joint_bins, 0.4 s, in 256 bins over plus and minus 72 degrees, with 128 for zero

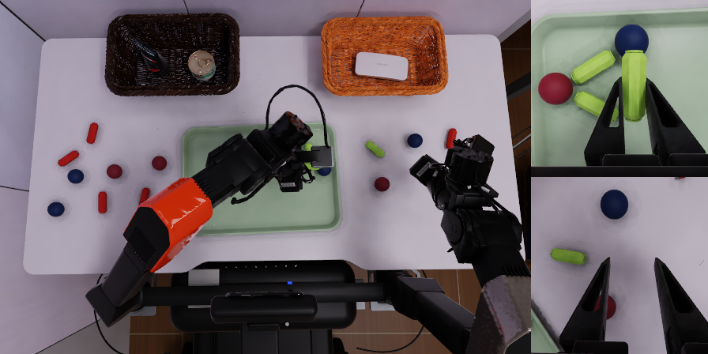R joints -2 80 -46 21 -5 29, 281 -370 110, 56 -19 -81, -54 -82 -18, 35. L joints -50 132 -114 38 -18 34, 289 -103 78, 7 -60 -80, -100 0 -8, 17. Camera 145 -2 874, 15 -1 -99, -2 -100 0

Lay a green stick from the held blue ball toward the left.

129 142 147 94 75 172 98 128 132 125 132 129 127 0
